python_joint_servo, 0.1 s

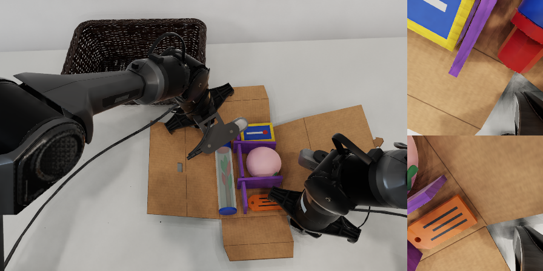R joints 46 100 -35 0 31 76, 170 -137 16, -1 0 -100, -52 -85 0, 0. L joints -36 127 -84 5 37 111, 396 34 20, 26 -8 -96, -48 86 -20, 0. Camera 6 11 625, 50 4 -86, -1 -100 -5
right.servo_j([0.811, 1.741, -0.611, -0.005, 0.540, 1.326])
right.gripper.move(0.000)
left.servo_j([-0.620, 2.215, -1.472, 0.091, 0.641, 1.936])
left.gripper.move(0.000)

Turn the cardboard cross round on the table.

right.servo_j([0.779, 1.754, -0.633, -0.008, 0.548, 1.280])
left.servo_j([-0.630, 2.197, -1.431, 0.093, 0.622, 1.904])
